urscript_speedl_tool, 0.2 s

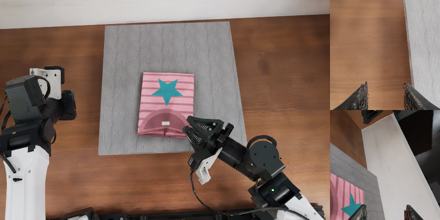R 53 640 206, -82 5 58, 20 -91 36, 34. L -280 677 306, -1 72 69, 100 0 2, 33. Camera 911, -1 93 36, 100 1 0

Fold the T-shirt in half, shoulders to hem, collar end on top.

speedl(in_tool([-0.038, 0.031, -0.079, 0.00, 0.01, 0.00]), a=5) # right
rq_move(158) # right
speedl(in_tool([0.000, 0.000, 0.000, 0.00, 0.00, 0.00]), a=5) # left
rq_move(158) # left
